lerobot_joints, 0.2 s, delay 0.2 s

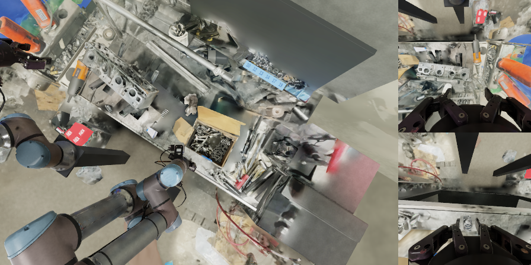R joints 63 -105 157 -154 -82 -30, 331 -260 30, 25 2 -97, -7 100 0, 43. L joints 72 -127 113 -104 -81 -15, 371 339 421, 51 -1 -86, 1 100 -1, 88. Camera 362 -325 1170, 10 7 -99, 54 -84 0
{"right_j1.pos": 62.8, "right_j2.pos": -105.1, "right_j3.pos": 157.0, "right_j4.pos": -154.0, "right_j5.pos": -82.4, "right_j6.pos": -29.6, "right_grip.pos": 49, "left_j1.pos": 72.0, "left_j2.pos": -127.4, "left_j3.pos": 112.6, "left_j4.pos": -103.6, "left_j5.pos": -81.4, "left_j6.pos": -15.0, "left_grip.pos": 100}

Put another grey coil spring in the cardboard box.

{"right_j1.pos": 62.7, "right_j2.pos": -105.4, "right_j3.pos": 157.0, "right_j4.pos": -153.8, "right_j5.pos": -82.3, "right_j6.pos": -29.7, "right_grip.pos": 4, "left_j1.pos": 72.0, "left_j2.pos": -127.4, "left_j3.pos": 112.6, "left_j4.pos": -103.6, "left_j5.pos": -81.4, "left_j6.pos": -15.0, "left_grip.pos": 100}
